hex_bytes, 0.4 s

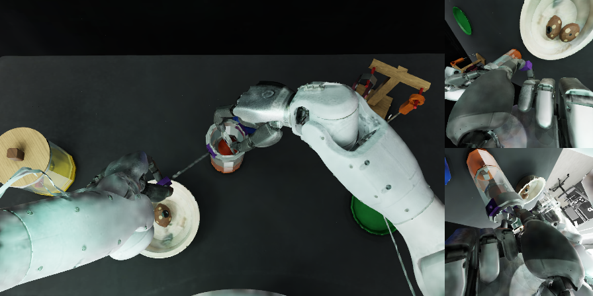R 15 771 216, -44 86 -26, 52 1 -85, 27, tips -52 -74 198, -49 -111 198, -26 -72 102, -8 -80 92, 10 -87 83. L -116 791 125, 38 92 -10, -64 34 69, 12, tips -40 87 189, -42 109 190, -23 77 100, -6 82 91, 13 89 80. Camera 951, 0 97 24, 100 0 0

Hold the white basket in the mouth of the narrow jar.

800800800800800800FFF8008008008008008008008008008008008008008008007C27F6817800800800FFF800800800800800800800800800800800800800800800
